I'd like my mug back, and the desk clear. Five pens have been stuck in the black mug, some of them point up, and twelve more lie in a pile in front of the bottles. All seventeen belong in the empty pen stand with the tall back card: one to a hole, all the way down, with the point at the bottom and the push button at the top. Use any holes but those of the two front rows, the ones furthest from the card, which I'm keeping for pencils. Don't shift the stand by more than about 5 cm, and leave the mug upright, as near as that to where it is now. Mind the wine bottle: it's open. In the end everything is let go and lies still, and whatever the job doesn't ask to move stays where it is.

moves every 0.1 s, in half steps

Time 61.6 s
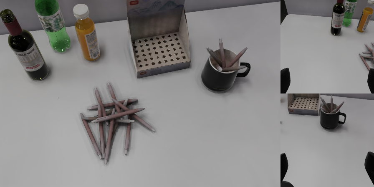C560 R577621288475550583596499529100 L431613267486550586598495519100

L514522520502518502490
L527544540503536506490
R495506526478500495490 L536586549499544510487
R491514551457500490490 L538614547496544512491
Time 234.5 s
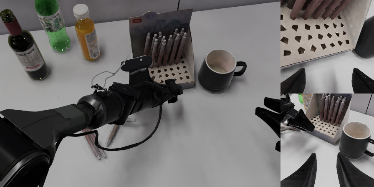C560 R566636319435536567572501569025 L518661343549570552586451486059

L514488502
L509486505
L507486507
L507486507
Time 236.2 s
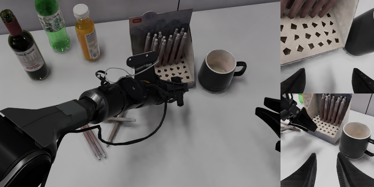C560 R566636319435536567572501569025 L522659343553572546584448484059

L503516490470506512500
L495522495476494527500
L492524497483488536500
L490528499494478548500
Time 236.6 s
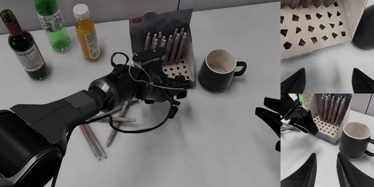C560 R566636319435536567572501569025 L523661343541583537591459491059

L490532499503472555500
L487534504517464555500
L485536510527458554500
L482536516534460547500
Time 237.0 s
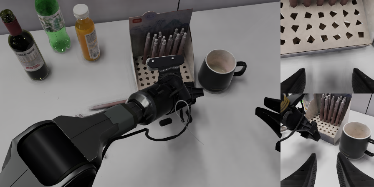C560 R566636319435536567572501569025 L523667343507586550599489505059

L481534520539462541500
L483526520529474526500
L483518520519484513500
L483508524509492505500
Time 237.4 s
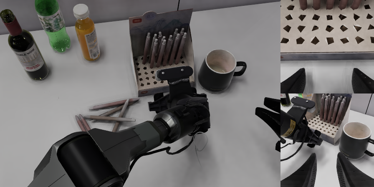C560 R566636319435536567572501569025 L522671345490578562599500516059

L484502528504496503500
L483500534
L481500534
L481502534
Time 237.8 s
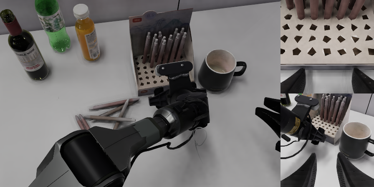C560 R566636319435536567572501569025 L522670349490576564599499516059

L480504532
L480504532
L477504533
L477506533
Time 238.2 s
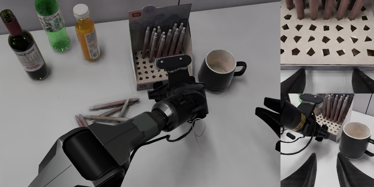C560 R566636319435536567572501569025 L522670354491576564599499515059

L477506533
L477506533
L477504533
L479504523
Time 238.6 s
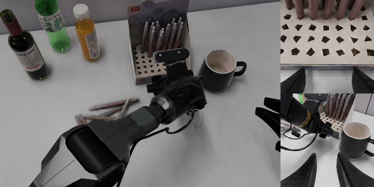C560 R566636319435536567572501569025 L521670358490576564599499516059

L480506516
L483506508
L483506506
L483506506
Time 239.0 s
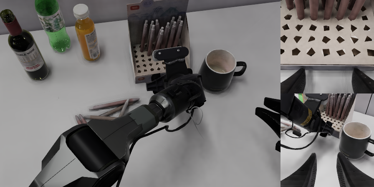C560 R566636319435536567572501569025 L521670359490576564599500515059

L483506506
L485506504
L490504503
L492502501
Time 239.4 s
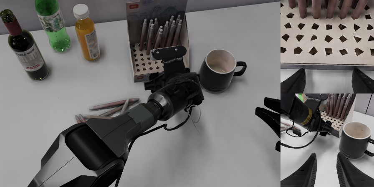C560 R566636319435536567572501569025 L519671360489577563599500516059

L496502499
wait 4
L500488488
L503476476
L492464457491520519493
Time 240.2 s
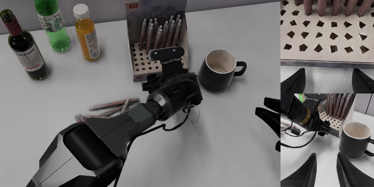C560 R566636319435536567572501569025 L517671359487578562598504517058

L485448446483540534493
L480446437473564549487
L476452436466578556490
L470462436462586558486
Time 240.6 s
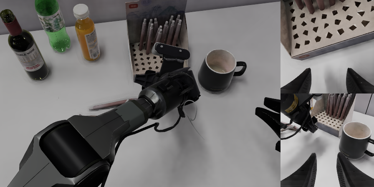C560 R566636319435536567572501569025 L512663350484583554594529483042

L464468437458590557490
L457470440457592551486
L455470442458592547490
L455470442458594541491
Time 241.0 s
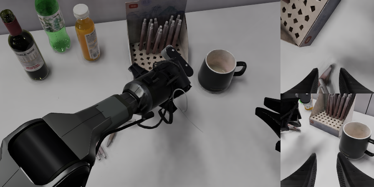C560 R566636319435536567572501569025 L505659341482590539561541432025

L455470442457596537495
L457470440456600531500
L457470440456600527500
L457476440461588517500
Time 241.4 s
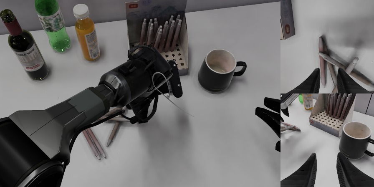C560 R566636319435536567572501569025 L496655332483596524509526404022

L459482442468576512500
L475498460481548506500
L491512477490524501500
L504510488498510498500
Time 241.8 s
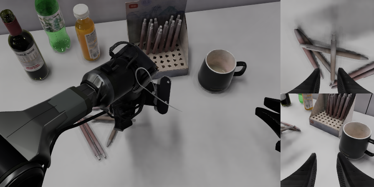C560 R566636319435536567572501569025 L490655326483597515484512402022

L507504495
L510498497
L510496499
L510496499
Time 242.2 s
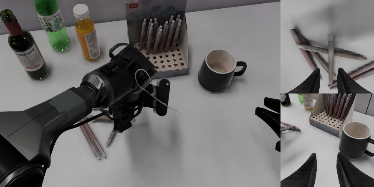C560 R566636319435536567572501569025 L490655325483597515483512402022

L510496499
L508496499
L508496497
L506498497
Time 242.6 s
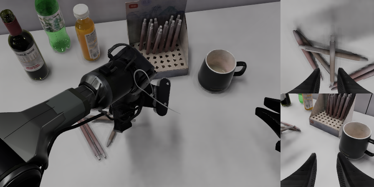C560 R566636319435536567572501569025 L491655325485597516483514402022

L504500497
hold
hold
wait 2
L504530503487500488500
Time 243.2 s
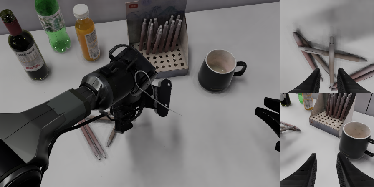C560 R566636319435536567572501569025 L491655325486598516482513402022

L507560505475500477500
L507574507471502474500
L503576508475500477500
L503560506486500486500
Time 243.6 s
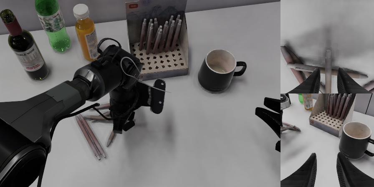C560 R566636319435536567572501569025 L492664325499600503483502401022

L505548505493500493500
L502540502
L498536500
L496528499
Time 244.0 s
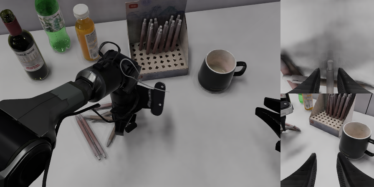C560 R566636319435536567572501569025 L494669326502600502483502401022

L494520499
L494516499
L494514499
L494514499
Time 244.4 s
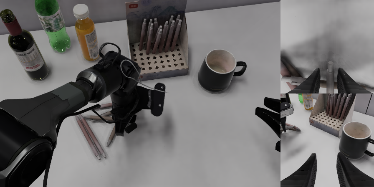C560 R566636319435536567572501569025 L494670326502600502483502401022

L494514499496498501478
L494510499498498502478
L496506501498498500491
L498504500498498500492
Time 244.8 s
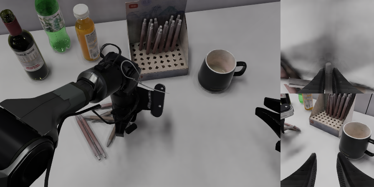C560 R566636319435536567572501569025 L494670325502600501483501401009

L498504500498500500492
L498484498
L498462498
L522438503506498497492
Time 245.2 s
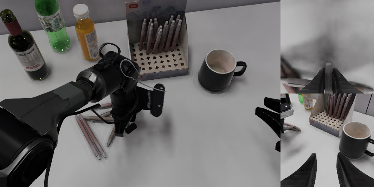C560 R566636319435536567572501569025 L493670325501600499484500401009

L543412510513498492492
L576402518520500484492
L600402519522502483492
L615412519520502483492
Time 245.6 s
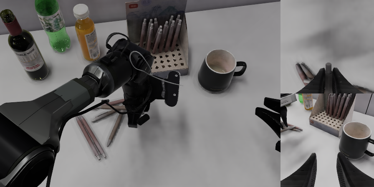C560 R566636319435536567572501569025 L505658328508599508484510402009

L617418517518500482492
L578448508511500489492
L538470501505500495492
L510484497
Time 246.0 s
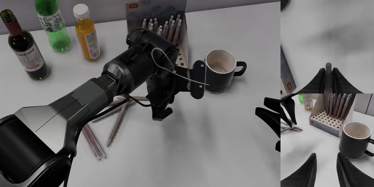C560 R566636319435536567572501569025 L516652330514598514484516403009

L504486501
L504484501
L506484501
L504486501
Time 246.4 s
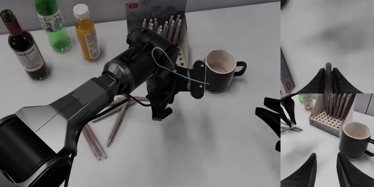C560 R566636319435536567572501569025 L516651330513598513484515402009

L504488501
L502490498
L502492498
L502494500
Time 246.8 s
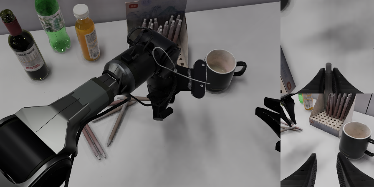C560 R566636319435536567572501569025 L517651330514598513484515402009

L500494500
L500496500
hold
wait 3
L496492514504488482492
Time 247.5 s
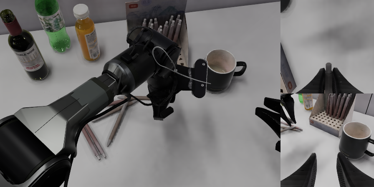C560 R566636319435536567572501569025 L517650330514598514484516403009

L492482527507476463492
L488466549512456437492
L483456568516440421492
L480450578525428419492
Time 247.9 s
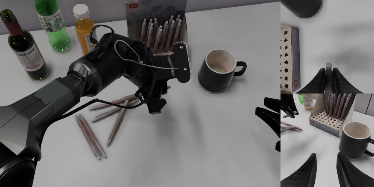C560 R566636319435536567572501569025 L514645336539588527514523404009

L477446582529422419492
L475442583536416426492
L471440585539412432492
L464442590542408441492
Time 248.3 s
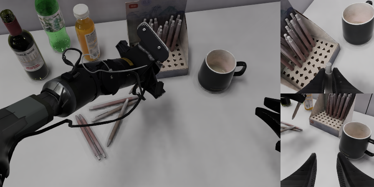C560 R566636319435536567572501569025 L512636349549560563564524427009

L464444588543406445492
L460460590542400455492
L456484589539398463492
L459506585534398468492
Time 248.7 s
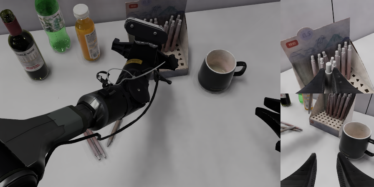C560 R566636319435536567572501569025 L508629363518531593596514477009

L459514581534400470492
L462522574523432481492
L465530568511462493492
L473528555502486500492
